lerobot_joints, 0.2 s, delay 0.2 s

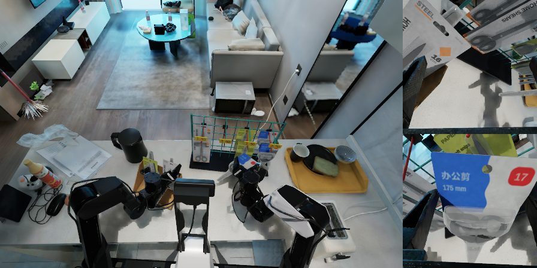R joints 35 97 -28 -69 -38 36, 403 -193 277, 95 -4 -31, -21 -81 -54, 83. L joints -41 100 -25 -69 25 -45, 374 127 243, 88 -27 -38, 8 -71 69, 100. Camera -43 -19 1051, 62 2 -79, 6 -100 1
{"right_j1.pos": 35.3, "right_j2.pos": 97.2, "right_j3.pos": -28.0, "right_j4.pos": -69.3, "right_j5.pos": -38.4, "right_j6.pos": 35.9, "right_grip.pos": 83, "left_j1.pos": -40.6, "left_j2.pos": 99.6, "left_j3.pos": -24.6, "left_j4.pos": -68.8, "left_j5.pos": 24.8, "left_j6.pos": -45.4, "left_grip.pos": 99}

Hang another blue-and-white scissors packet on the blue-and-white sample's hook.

{"right_j1.pos": 26.0, "right_j2.pos": 94.9, "right_j3.pos": -21.8, "right_j4.pos": -77.6, "right_j5.pos": -29.8, "right_j6.pos": 18.5, "right_grip.pos": 42, "left_j1.pos": -37.8, "left_j2.pos": 102.3, "left_j3.pos": -20.9, "left_j4.pos": -74.1, "left_j5.pos": 22.1, "left_j6.pos": -28.1, "left_grip.pos": 100}
